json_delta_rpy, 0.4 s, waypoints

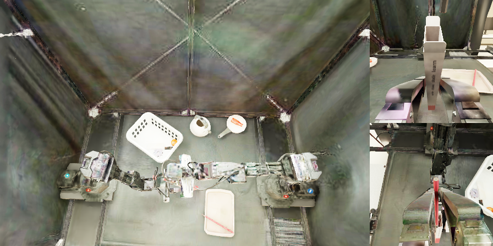R -46 75 362, -3 76 -64, 100 8 5, 5. L -21 5 128, 5 -100 -5, -100 -5 0, 16. Camera -224 2 1234, 44 1 -90, 3 -100 0

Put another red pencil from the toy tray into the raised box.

{"right": {"position": {"x": 20.4, "y": 6.1, "z": -2.2}, "rotation": {"roll": 2.1, "pitch": 2.8, "yaw": -2.7}, "grip": 0.00}, "left": {"position": {"x": 0.0, "y": -0.1, "z": 0.0}, "grip": 0.01}}
